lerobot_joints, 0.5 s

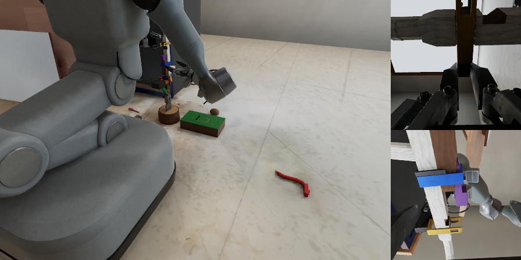R joints -56 56 0 75 -129 -25 72, 391 -35 368, 14 96 24, -99 13 5, 101. L joints -34 -54 122 -83 24 -25 -67, 481 12 457, 12 -99 2, -1 -3 -100, 14. Camera -670 -640 755, 76 33 -56, 40 -92 0
{"right_j1.pos": -55.5, "right_j2.pos": 55.7, "right_j3.pos": -0.4, "right_j4.pos": 75.3, "right_j5.pos": -128.6, "right_j6.pos": -25.1, "right_j7.pos": 71.7, "right_grip.pos": 100, "left_j1.pos": -34.2, "left_j2.pos": -53.7, "left_j3.pos": 122.0, "left_j4.pos": -83.1, "left_j5.pos": 24.4, "left_j6.pos": -25.1, "left_j7.pos": -67.0, "left_grip.pos": 13}

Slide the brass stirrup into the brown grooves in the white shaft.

{"right_j1.pos": -55.5, "right_j2.pos": 55.7, "right_j3.pos": -0.4, "right_j4.pos": 75.3, "right_j5.pos": -128.6, "right_j6.pos": -25.1, "right_j7.pos": 71.7, "right_grip.pos": 100, "left_j1.pos": -34.7, "left_j2.pos": -51.8, "left_j3.pos": 122.0, "left_j4.pos": -85.8, "left_j5.pos": 25.6, "left_j6.pos": -23.8, "left_j7.pos": -66.0, "left_grip.pos": 0}
